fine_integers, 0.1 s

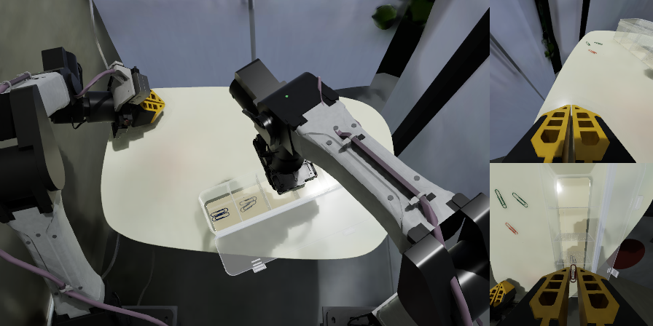R 242 -53 109, -1 0 -100, -93 -38 1, 7. L 408 176 22, 23 -87 -43, -97 -26 1, 0. Camera 1 -2 853, 33 1 -94, 0 -100 -1
24229,-5258,10934,26009,-17476,-109,704,40798,17551,2196,17584,-13438,11009,0

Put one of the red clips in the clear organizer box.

24358,-4797,7733,25955,-17412,-125,0,40794,17557,2220,17574,-13429,11018,0
